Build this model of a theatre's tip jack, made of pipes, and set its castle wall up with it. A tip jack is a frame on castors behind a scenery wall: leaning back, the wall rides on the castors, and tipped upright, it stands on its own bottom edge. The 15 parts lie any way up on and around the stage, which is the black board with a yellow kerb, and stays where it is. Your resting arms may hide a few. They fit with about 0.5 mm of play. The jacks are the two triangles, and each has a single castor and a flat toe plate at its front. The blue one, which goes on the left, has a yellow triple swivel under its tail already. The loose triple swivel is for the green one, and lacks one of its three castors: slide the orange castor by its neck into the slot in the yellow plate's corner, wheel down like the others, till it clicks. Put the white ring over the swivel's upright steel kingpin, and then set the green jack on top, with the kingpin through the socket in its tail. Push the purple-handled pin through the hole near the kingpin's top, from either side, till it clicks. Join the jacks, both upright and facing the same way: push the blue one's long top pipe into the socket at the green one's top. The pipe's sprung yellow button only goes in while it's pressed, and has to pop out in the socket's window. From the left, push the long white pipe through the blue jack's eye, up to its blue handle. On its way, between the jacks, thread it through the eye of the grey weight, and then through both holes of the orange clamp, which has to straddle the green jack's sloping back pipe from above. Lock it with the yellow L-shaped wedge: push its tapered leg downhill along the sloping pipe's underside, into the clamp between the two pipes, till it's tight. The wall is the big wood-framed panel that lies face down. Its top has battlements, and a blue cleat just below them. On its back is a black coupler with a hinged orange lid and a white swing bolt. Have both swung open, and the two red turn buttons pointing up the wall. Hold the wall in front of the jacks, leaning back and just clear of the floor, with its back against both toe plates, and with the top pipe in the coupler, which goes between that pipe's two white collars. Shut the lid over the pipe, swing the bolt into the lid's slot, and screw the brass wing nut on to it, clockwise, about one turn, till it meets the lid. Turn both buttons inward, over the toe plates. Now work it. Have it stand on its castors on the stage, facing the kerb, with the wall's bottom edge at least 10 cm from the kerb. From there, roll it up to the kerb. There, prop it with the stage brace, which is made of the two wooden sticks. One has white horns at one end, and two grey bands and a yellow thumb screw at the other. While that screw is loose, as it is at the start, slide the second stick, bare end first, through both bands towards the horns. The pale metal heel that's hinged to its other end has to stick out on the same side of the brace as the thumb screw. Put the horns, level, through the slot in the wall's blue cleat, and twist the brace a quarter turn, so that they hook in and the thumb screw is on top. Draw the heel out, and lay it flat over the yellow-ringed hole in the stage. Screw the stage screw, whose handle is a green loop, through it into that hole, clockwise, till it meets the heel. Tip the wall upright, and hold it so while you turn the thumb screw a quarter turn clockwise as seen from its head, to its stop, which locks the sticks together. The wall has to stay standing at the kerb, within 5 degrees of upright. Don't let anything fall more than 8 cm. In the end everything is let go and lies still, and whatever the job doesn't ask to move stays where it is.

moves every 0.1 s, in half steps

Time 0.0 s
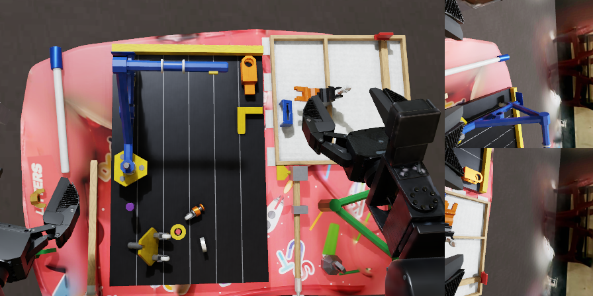C580 R555676304486557581598500517083e571638172 L443677271510558581599501487082e431628138

R489502489500484498500 L514502497498514508500
R481506477498470498500 L528506493495528514500
R481510473498466498493 L536506492495534516500
R477508473498464498493e582472500 L536504494495536516500e418488532
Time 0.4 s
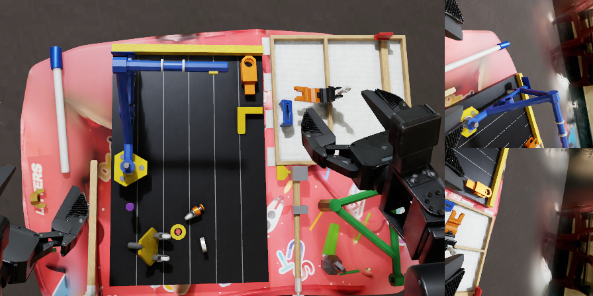C580 R551677300469558576593500538080e581635171 L448679270520562576594509468082e421627141

R479512471498464496490e580470504 L536506492495536518495e418486538
R481512473498464494493 L534504492497536518500
R476514469498464498493 L538506490495534516495
R479510473498464498495 L534506492495534518500
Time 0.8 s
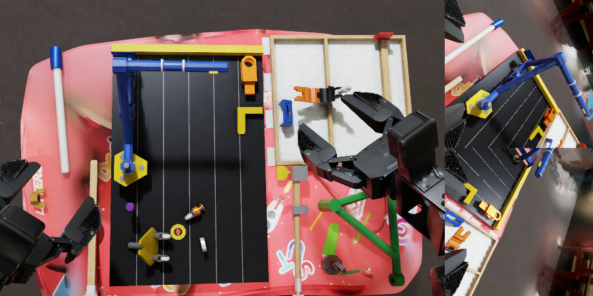C580 R546678295451559564579499561071e595629173 L455680268530568567582518445078e407624150

R481512471496466496493 L536502494495536518500
R479510473498466496495 L534504494495534516500
R477510473498464498493 L534504494497534516500
R479510475498464498495 L534506492495534518500
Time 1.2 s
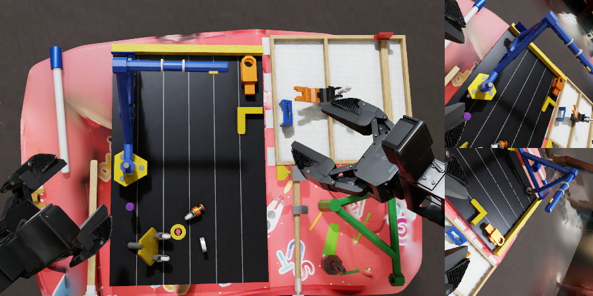C580 R541680289437561548560499580063e603625177 L462681266536575556563525426077e397622162

R481510477500464496493 L534506492495534518495
R481510475498464496495 L534504494497536516495
R481510473498466498493 L532508492495536518494
R481508475500466498495 L530508495495534518500
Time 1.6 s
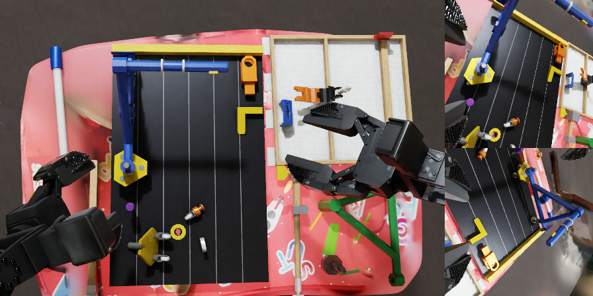C580 R537681283428563530537498593056e607621184 L469683264539582543539528412072e392619177

R481512473498464496493 L532504496497534518500
R481510475498464496495 L530506495497534518500
R481508475498464498500 L532506494495534516500
R481508475498466498500 L530506495495534518500
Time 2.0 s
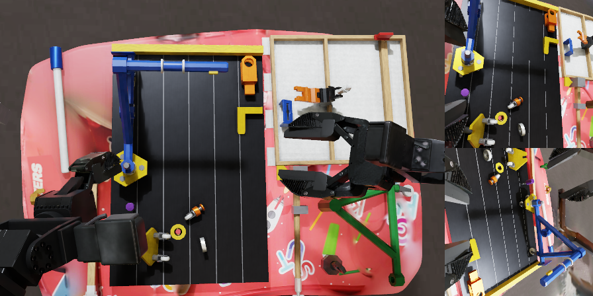C580 R533682277424564509511499599051e607620192 L476685262538588529512527404070e392617192

R481510477498466496500 L532504496497534518495
R479508475500464496500 L536504494497534516495
R485504487500480500500 L534506496497534516494
R496504498 L534506496497536516500
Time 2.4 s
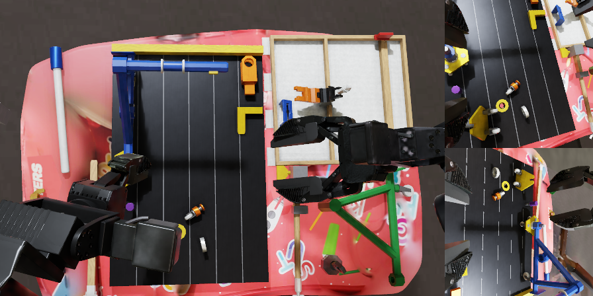C580 R530684273425565495493500600051e605620198 L482686260532593517485523404065e396615205

L534506494497536518500
L532504494497534518500
L534504494495534516500
L532506496495534516500
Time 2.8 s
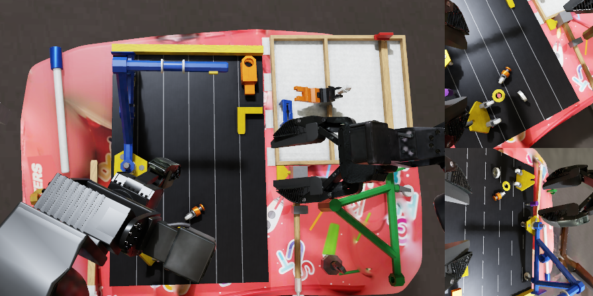C580 R530684273424565495493500600051e605620198 L489687258523597506459516410064e403613217

L532508498497534516495
L532508496497534518495
L532508494497534518495
L532508494497534516500
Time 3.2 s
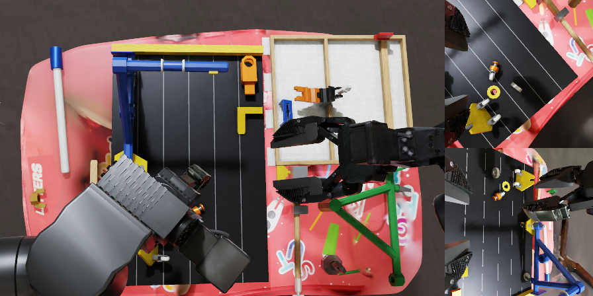C580 R530684273424565495493500600051e605620198 L495689256511599498436506423059e412610227

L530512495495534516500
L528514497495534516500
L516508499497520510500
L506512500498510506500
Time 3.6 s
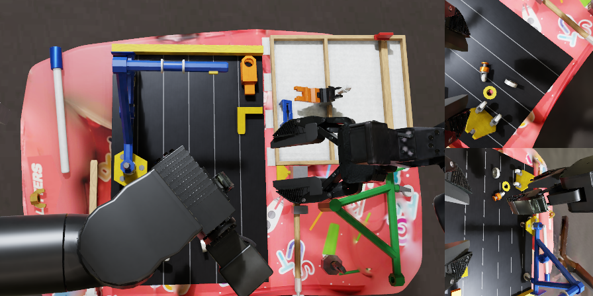C580 R530684273424565494493500600051e605620198 L500691255502600494423498436059e421609233

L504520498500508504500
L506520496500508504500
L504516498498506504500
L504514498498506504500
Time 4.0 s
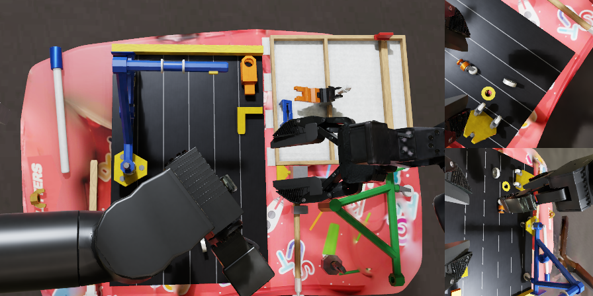C580 R530684273424565494493500600051e605620198 L500695255499600494420495440059e424609234

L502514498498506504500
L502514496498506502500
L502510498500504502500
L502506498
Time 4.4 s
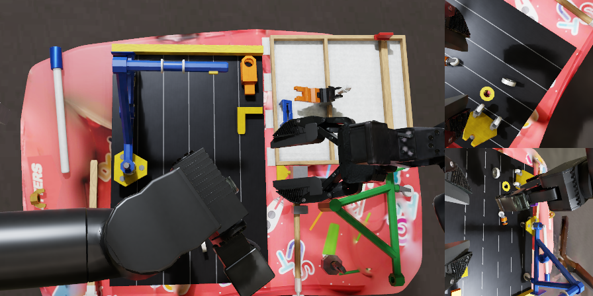C580 R530684273424565494493500600051e605620198 L501697255497600493418494443059e425610234

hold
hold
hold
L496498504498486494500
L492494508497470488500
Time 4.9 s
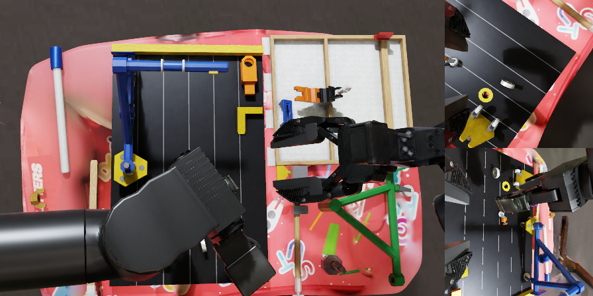C580 R530684273424565494493500600051e605620198 L501697255500600493422496437059e424610233

L487494511497464486500
L488494509497464484500
L486494509497464484500
L486492509497464486500
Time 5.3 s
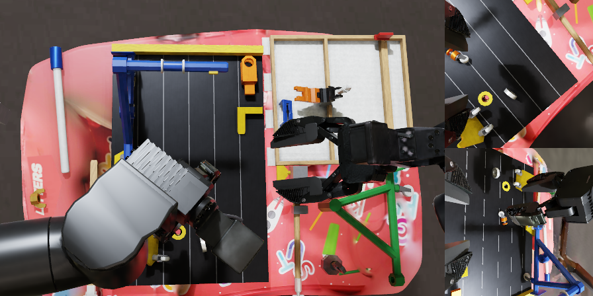C580 R530684273424565494493500600051e605620198 L498696258513599493441502419059e417613227

L488492509497464486500
L490494508497464484500
L486494509497464484500
L486494509497464486500
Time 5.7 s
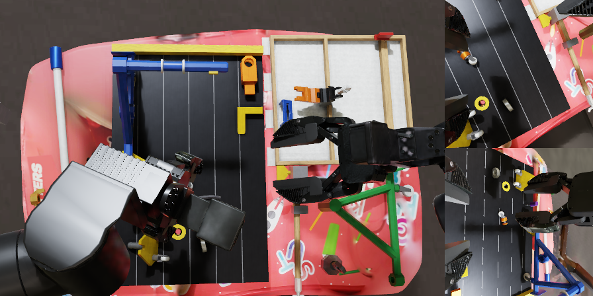C580 R530684273424565494493500600051e605620198 L496694260525597497465506406059e412617220

L486494509497464486500
L488494509497464484500
L486494509497464484500
L486494509497464486500
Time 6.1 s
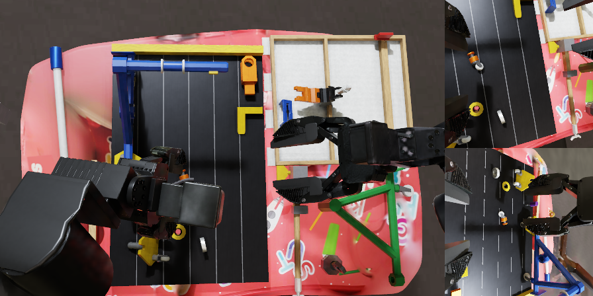C580 R530684273424565494493500600051e605620198 L494693263535594504491507401059e409621212

L487496511495464486500
L489498511495464484500
L489500513497462484500
L490502508497462484500
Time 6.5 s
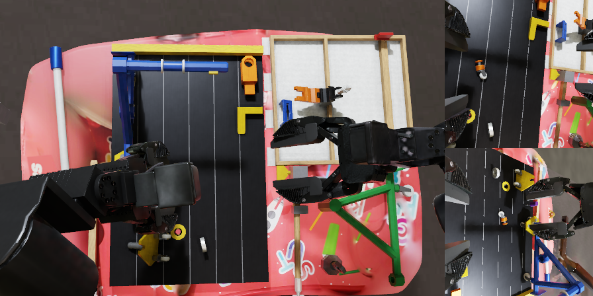C580 R530684273424565494493500600051e605620198 L491693266542590513519505402059e409626203

L498510504497476488500
L502516500498488494500
L504514502500492496500
L504512502500492496500
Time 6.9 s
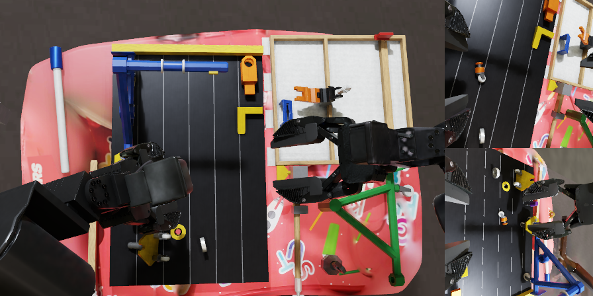C580 R530684273424565494493500600051e605620198 L491696266545588517529503404059e411629197

L502514502498492496500
L504514502498494496500
L502510504
L502504502
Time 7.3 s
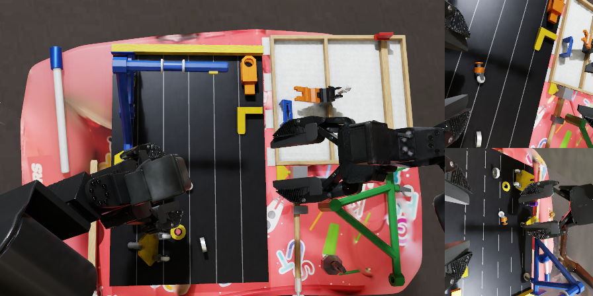C580 R530684273424565494493500600051e605620198 L491698267546587517532502405059e413631195

hold
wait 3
L508516504502496496495
L516530505502496494495
L512526497
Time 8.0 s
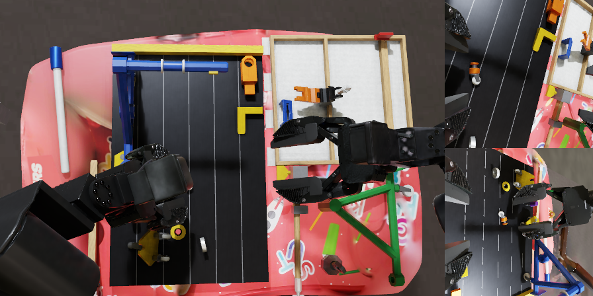C580 R530684273424565494493500600051e605620198 L494702267548586519534502406055e415632194

L510518501500498496500
L510518505
L510522501498498496500
L510516503
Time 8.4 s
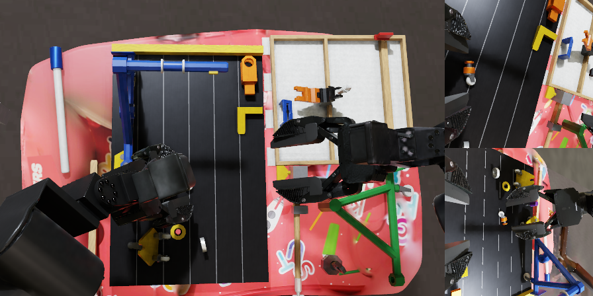C580 R530684273424565494493500600051e605620198 L496705268550585519535501406054e417633193

L504510502
L504508502
L506510502
L508512502
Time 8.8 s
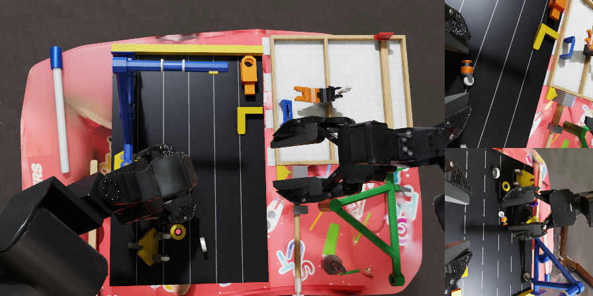C580 R530684273424565494493500600051e605620198 L497708269550584519536500407054e418633193

L508512504
L504506504500500500465
L502500502502500500466
L500500502502500500474
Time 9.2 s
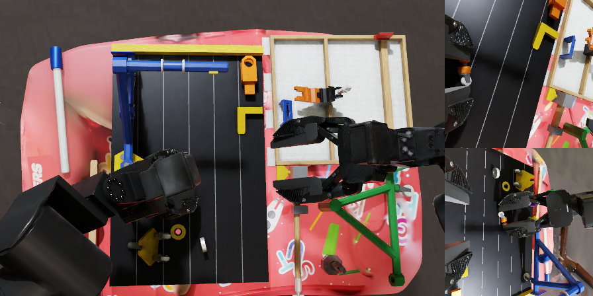C580 R530684273424565494493500600051e605620198 L498709269550584520536501407035e419634193

L500500500500500500485
L498500500500500500485
L498500500500500500485
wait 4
L498470496498492498490
L496440494496486494490
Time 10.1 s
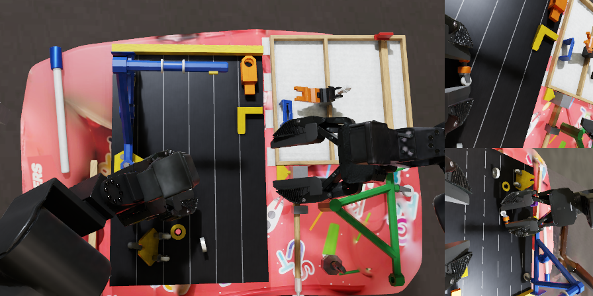C580 R530684273424565494493500600051e605620198 L497705268550584520539499408035e419634191

L492444490494476490490
L483466483492468490490
L485480471489466489490
L484480469489466487490
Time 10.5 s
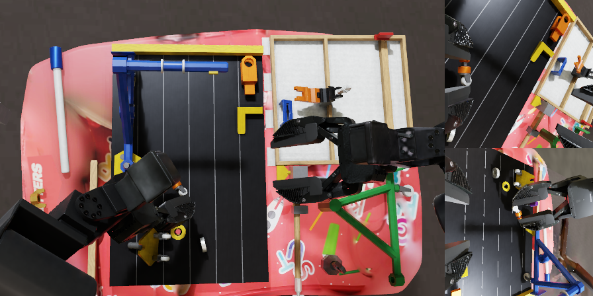C580 R530684273424565494493500600051e605620198 L494697265551582527558490419035e422636182

L480484469489466489490
L481484471489464489490
L480486469489464487490
L480488467489466487490
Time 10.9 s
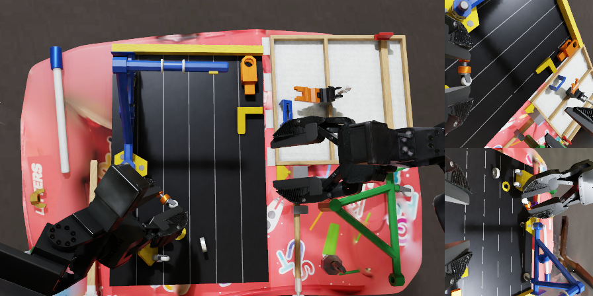C580 R530684273424565494493500600051e605620198 L490694259550579534575479437035e429638167

L478490467489466489490
L478488469489464489490
L478488467489464489490
L478488467489464489490e543486440
